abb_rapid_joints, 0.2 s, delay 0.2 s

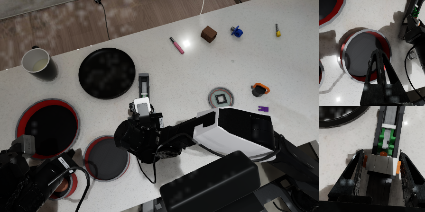R joints 56 135 -91 -7 -63 41, 405 10 40, 80 -20 -56, -26 -97 -3, 43. L joints -13 77 -49 6 -12 -21, 334 226 162, 52 -41 -75, -4 -89 46, 0. Camera 186 51 718, 29 -13 -95, -41 -91 0
T_ROB_R: MoveAbsJ [56.0,134.9,-91.1,-6.9,-62.6,41.1], vmax, fine, tool0;
T_ROB_R: g_MoveTo 42.5;
T_ROB_L: MoveAbsJ [-12.9,76.5,-48.9,6.4,-11.8,-20.6], vmax, fine, tool0;
T_ROB_L: g_MoveTo 0.0;

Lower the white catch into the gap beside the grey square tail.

T_ROB_R: MoveAbsJ [55.7,134.8,-93.1,-2.4,-61.9,42.9], vmax, fine, tool0;
T_ROB_R: g_MoveTo 0.0;
